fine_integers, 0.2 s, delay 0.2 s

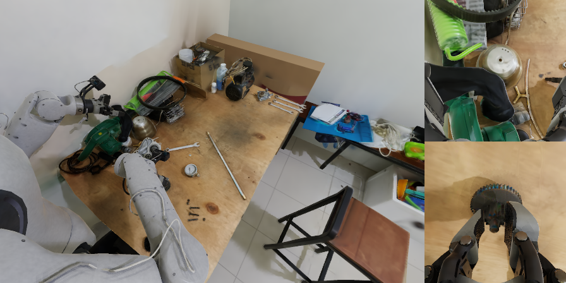R 329 -118 48, 22 7 -97, 30 -95 0, 23. L 460 234 222, 81 -15 -56, -17 -99 1, 121. Camera 190 -482 770, 50 34 -79, 56 -83 0
32852,-11783,4812,-30492,-4708,-3624,2323,46047,23373,22202,26925,-2155,14191,12060

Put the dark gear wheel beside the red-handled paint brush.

32504,-11611,4009,-30493,-4842,-3692,4384,46047,23372,22201,26925,-2154,14191,12060
